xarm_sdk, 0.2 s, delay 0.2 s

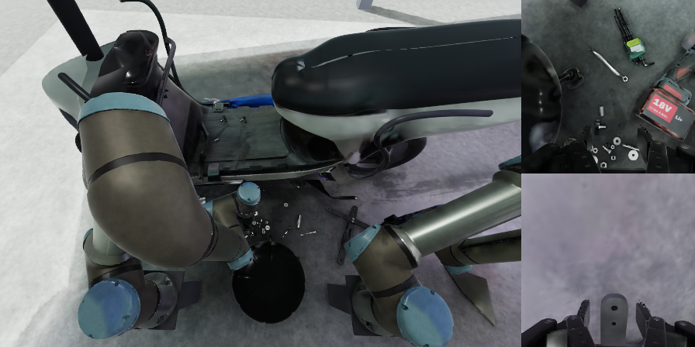R 293 -596 46, -7 41 -91, -87 42 26, 55. L 282 96 219, -8 15 -99, 83 56 2, 54. Camera 73 2 1131, 45 2 -89, 2 -100 -1
right.set_servo_cartesian([292.8, -596.0, 45.8, 164.3, 19.1, -121.2])
right.set_gripper_position(529)
left.set_servo_cartesian([282.4, 96.2, 219.0, 179.1, -9.7, 123.9])
left.set_gripper_position(522)

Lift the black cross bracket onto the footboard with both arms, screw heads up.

right.set_servo_cartesian([295.9, -584.5, 38.8, 164.3, 19.2, -121.2])
right.set_gripper_position(526)
left.set_servo_cartesian([282.5, 96.2, 219.1, 179.1, -9.6, 123.9])
left.set_gripper_position(524)
